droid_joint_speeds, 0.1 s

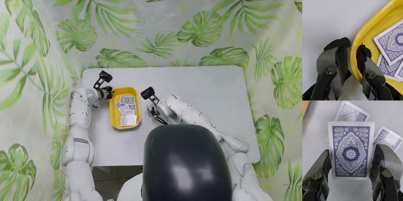R joints -31 -78 23 -72 -41 17 67, 498 15 80, 32 23 -92, 59 -81 0, 55. L joints 34 -71 -65 -30 61 -41 -36, 616 271 52, 46 -43 -78, -56 -82 11, 8. Camera 55 43 1251, 39 0 -92, -2 -100 -1

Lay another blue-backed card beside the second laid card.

[-0.05, 0.28, 0.14, -0.05, 0.08, 0.10, 0.03, 0.56, 0.00, 0.00, 0.00, 0.00, 0.00, 0.00, 0.00, 1.00]
